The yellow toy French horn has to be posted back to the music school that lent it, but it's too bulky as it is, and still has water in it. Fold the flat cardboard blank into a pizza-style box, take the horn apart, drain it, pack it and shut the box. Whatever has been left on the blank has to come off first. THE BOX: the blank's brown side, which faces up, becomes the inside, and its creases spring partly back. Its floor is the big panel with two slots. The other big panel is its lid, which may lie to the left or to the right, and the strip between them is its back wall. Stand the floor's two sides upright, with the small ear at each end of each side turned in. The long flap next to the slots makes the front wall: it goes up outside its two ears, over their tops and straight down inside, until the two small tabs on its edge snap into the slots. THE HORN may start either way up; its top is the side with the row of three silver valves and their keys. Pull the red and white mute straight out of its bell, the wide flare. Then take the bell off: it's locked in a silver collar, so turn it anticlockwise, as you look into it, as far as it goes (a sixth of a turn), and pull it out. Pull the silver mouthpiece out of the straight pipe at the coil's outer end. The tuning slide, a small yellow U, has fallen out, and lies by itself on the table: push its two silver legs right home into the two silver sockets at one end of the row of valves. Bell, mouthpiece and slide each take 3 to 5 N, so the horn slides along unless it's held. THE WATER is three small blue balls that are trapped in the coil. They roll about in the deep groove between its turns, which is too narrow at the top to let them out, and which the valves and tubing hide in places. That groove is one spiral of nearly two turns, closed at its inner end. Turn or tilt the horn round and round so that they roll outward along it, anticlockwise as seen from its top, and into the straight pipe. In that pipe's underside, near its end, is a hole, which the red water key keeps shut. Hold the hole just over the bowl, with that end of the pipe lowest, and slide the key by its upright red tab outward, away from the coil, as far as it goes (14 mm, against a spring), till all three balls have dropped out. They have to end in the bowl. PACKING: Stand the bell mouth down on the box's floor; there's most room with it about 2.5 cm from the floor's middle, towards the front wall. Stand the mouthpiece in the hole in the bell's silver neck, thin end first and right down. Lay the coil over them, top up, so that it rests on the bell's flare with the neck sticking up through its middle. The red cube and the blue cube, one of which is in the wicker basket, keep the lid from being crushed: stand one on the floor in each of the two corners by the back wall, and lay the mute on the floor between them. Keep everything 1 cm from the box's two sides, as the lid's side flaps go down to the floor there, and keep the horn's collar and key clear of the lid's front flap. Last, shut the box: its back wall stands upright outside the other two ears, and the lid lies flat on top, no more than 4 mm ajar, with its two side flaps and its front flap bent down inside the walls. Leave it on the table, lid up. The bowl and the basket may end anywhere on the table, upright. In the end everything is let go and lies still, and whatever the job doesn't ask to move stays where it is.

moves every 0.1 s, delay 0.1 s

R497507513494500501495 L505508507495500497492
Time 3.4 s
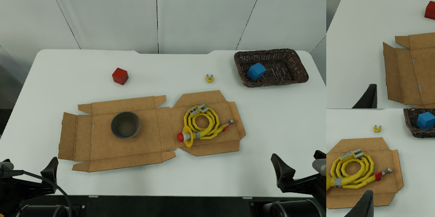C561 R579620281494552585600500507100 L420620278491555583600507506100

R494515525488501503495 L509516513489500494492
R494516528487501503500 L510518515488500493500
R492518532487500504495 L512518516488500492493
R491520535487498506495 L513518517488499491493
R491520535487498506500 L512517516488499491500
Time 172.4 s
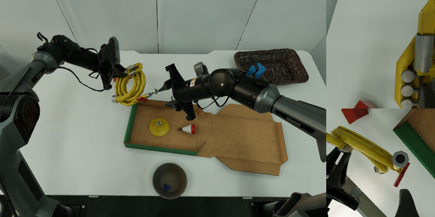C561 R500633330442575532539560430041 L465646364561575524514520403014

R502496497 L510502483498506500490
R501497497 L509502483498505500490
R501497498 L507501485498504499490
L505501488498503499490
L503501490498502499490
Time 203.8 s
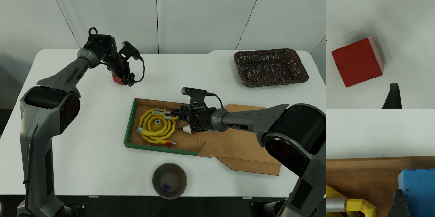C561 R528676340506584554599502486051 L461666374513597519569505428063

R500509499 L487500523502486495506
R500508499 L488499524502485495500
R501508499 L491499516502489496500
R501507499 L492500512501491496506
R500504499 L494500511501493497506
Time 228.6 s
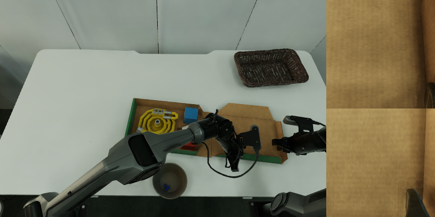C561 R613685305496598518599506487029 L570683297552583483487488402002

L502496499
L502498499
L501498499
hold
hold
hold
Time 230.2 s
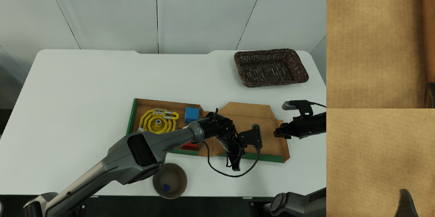C561 R608676318479596518597517519043 L571682297554583483487488402002

R485499530504475501506
R485499530504475501508
R485499530503474502506
R485499530503475502508
R485499529503475502506
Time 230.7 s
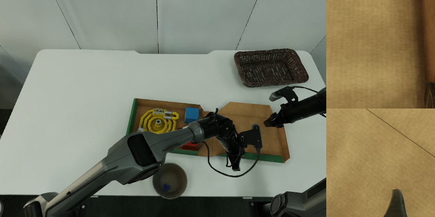C561 R603676330473595515586516548054 L571682297554583483487488402002

R486499526503476501508
R488499523502478501506
R490499518502482500500
R494499510501488500500
R496499507500490500505
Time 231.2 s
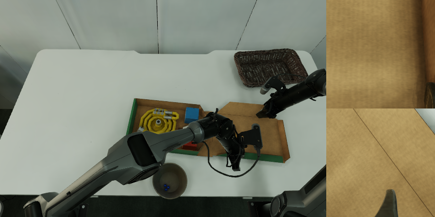C561 R598677342468594510568515572064 L571682297554583483487488402002

R496499507500491500505
R496499507500491500500
R496498507501491500500
R496498506501491500500
R497498506501491500500
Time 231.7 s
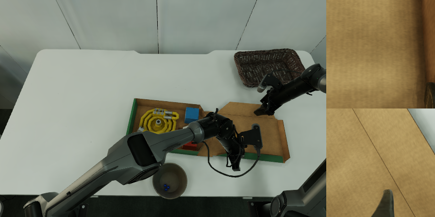C561 R596677346467594508558514580068 L571682297554583483487488402002

R497499505500492500500
R498499503500494500500
R499498500500496500500
R500498499
R500498499
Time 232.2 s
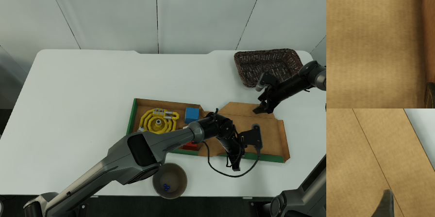C561 R595677348466594506553514584068 L571682297554583483487488402002

R500498499
R501498499
hold
hold
hold
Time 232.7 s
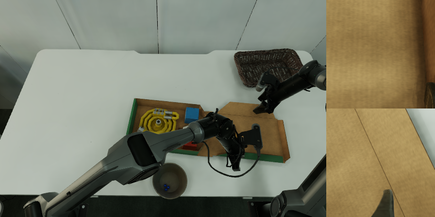C561 R594677348466594505552514585068 L571682297554583483487488402002

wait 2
R499507499499500498500
R498515498499499496500
R498516495499499497500
R498516492
R499510490
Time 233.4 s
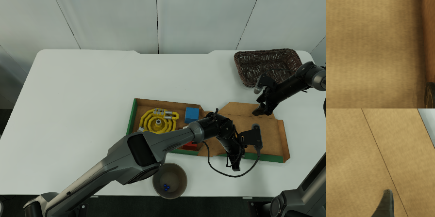C561 R594679346468595503550514586068 L571682297554583483487488402002

R499506489
R500497490503501499491
R500490491505501499491
R499487488506501500484 L500500503
R498486487506502500488 L500500504
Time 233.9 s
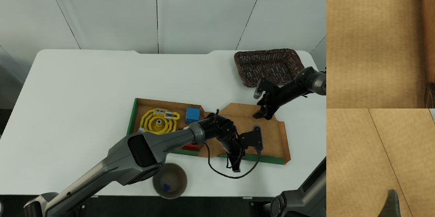C561 R594680343470595506549510587058 L571682295553583482486488402002

R498489484506502501484 L500500504
R497492481505501501489 L500500505
R498497479506501501484 L500500505
R498502477505501501489 L500500505
R498504482503501501494 L501499504
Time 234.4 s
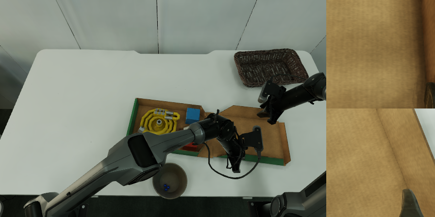C561 R595675340471594516549500587036 L571682295553583482485488402002

R497505486 L501499503
R497505489 L501498504
R497505490497502502500 L501498503
R497492494497502502500 L501499503
R497480499497502502500 L501499503
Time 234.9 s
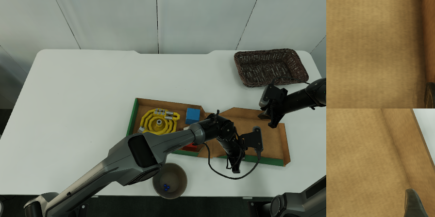C561 R595674337472594521549496587031 L571682295553583481485488402002

R501474499496504503500 L501499503
R506472501497506503500 L501499502
R514481497496512505493 L499501499
R521490493495517507493 L497503495
R526496489494520509492 L497504494
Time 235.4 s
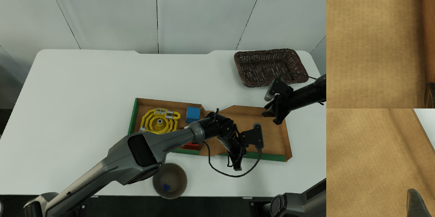C561 R596668335468593516555504583026 L572681297555582484487489401002

R526498488494521510495 L497504495
R525501488493522510492 L497504496
R524502488493522511494 L497504496
R524502488493522511493 L497503497
R524502488493522511495 L497503497
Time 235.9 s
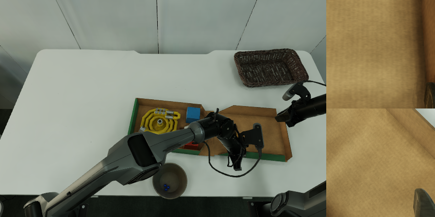C561 R607668329461591516574521563014 L572681297555582484487489401002

R524502488493522511495 L497503498
R524502488493522510500 L498503498
R524503488493522510500 L498502498
R524503488493522511500 L498502498
R521509489493522511492 L498502499
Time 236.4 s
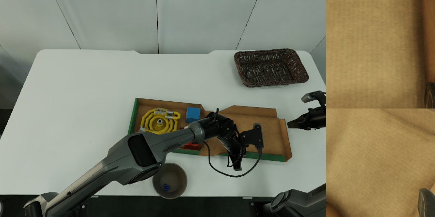C561 R616670323455587518585536539007 L572681297555582484487489401002

R518514489493522511492 L498502499
R514522490493521510500 L497497499500500494498
R512528490493521510500 L495491499500500488498
R508520494496515507500 L496486501501499482498
R505512498498510503500 L498482505501498478498
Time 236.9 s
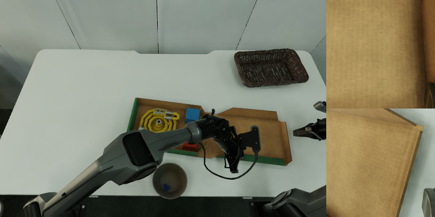C561 R622677317448582522585551511000 L570680294557580481484488402002

R503504502500505500500 L500487505501497484498
R503502503500503500500 L503492505502497491498
R493503504 L504496507502497497498
R486504505 L504496507502497498498
R481504506 L504496507502497498498
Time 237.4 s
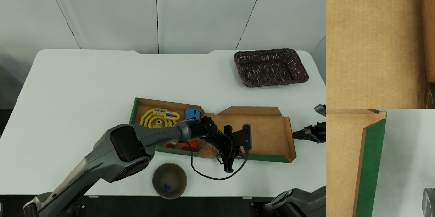C561 R623679316447581524584554504000 L569677294570569480482490402002

R487501506 L504496507502497498498
R490499506 L503497506502497499498
R492499506502501498500 L502497504
R492499505 L502498502
R492499506
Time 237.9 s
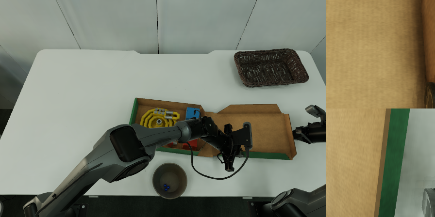C561 R616681316446580524583556501000 L569676296571568483484492402002

R492498506
R493498505
R493498505
R495498504
R498498504
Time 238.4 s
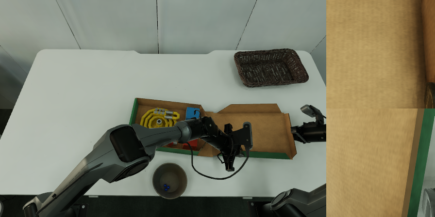C561 R612682317446580524583556501000 L569676296571568484485493401002

R500498504
R501498504
R501498504
R501498504
R501498503
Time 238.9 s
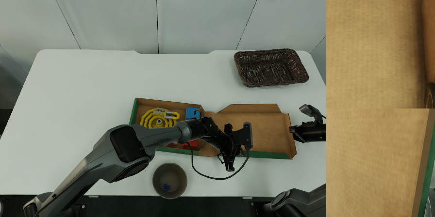C561 R612682317446581525583555502000 L569676296571569484485493401002

R501499501
hold
hold
hold
R515497498
R529494496
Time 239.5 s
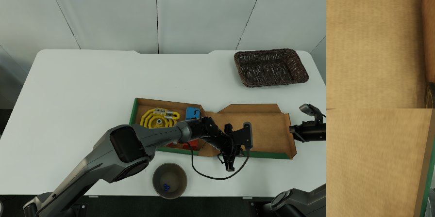C561 R612681318447581525584554502000 L569676296571569484485493401002

R534492495
R525490495500494498514
R514488496501489496507
R504485500503483493505
R500481502504480491500
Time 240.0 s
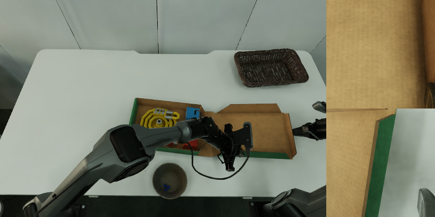C561 R622677318450583526587549508007 L570676296571569484485493401002

R497478505505478489506
R496477506505477489505
R496478506505477489507
R497478505505478489505
R497478505505478489507
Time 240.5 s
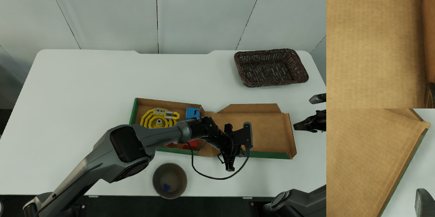C561 R621670321456588520587536534012 L570676296571569484485493401002

R496478505505478489505
R495480506505477489507
R493481507505477489505
R492484507504477489507
R490485508504477489505
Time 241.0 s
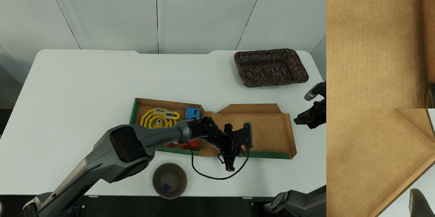C561 R618661325466593516575517564024 L570676296571569484485493401002

R489487509503477490506
R488489510504477490500
R487491510504478490506
R486492511504477490500
R486493512504478489506
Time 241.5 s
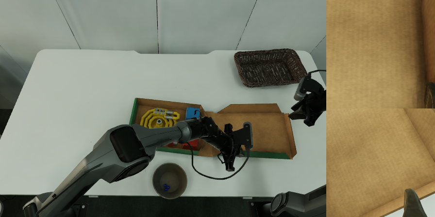C561 R612657328472595512555506583032 L570676296571569484485493401002

R487493513504477489500
R488492514505478489505
R488492515506478490500
R489497515506480491505
R490502514505482491500
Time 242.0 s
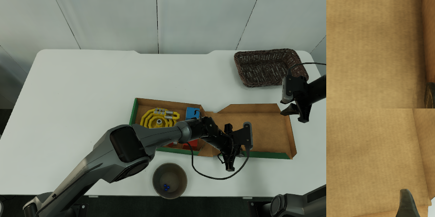C561 R603655333480597510524495597040 L570676296571569484485493401002

R493517512503488493500
R496529509502494496500
R499528505
R501525503
R500519503
